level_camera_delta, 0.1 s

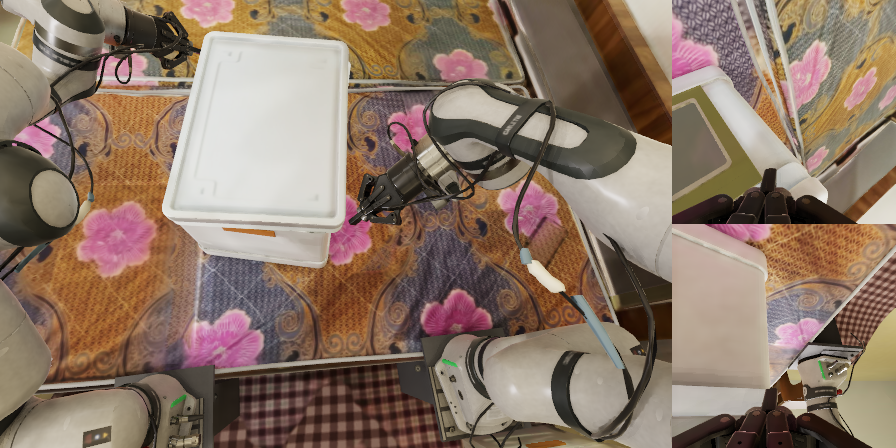R 83 631 265, -66 65 -37, 42 -9 -90, 0. L -313 634 722, 66 65 38, 14 -60 78, 0. Camera 925, 6 93 37, 100 -7 0

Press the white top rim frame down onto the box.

R489507500500500499501 L510506498500500500501
